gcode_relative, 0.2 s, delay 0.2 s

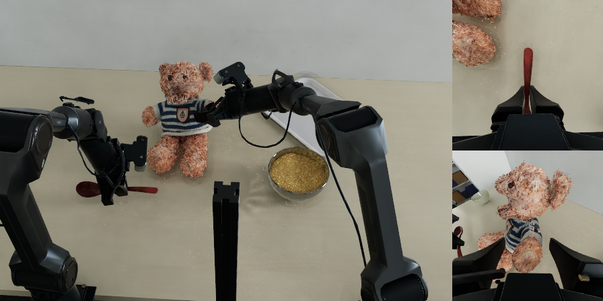R 476 50 103, 33 75 -58, 80 -55 -26, 85. L 268 235 48, 7 -16 -98, -99 -11 -5, 9. Camera -410 -42 952, 66 4 -75, 6 -100 0

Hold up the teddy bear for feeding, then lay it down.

T1 G91 G1 X-0.1 Y-0.5 Z-0.2 A0.2 B0.4 C0.1 S11.4
T2 G91 G1 X-11.7 Y-31.6 Z25.1 A-0.9 B-2.4 C-7.5 S4.6
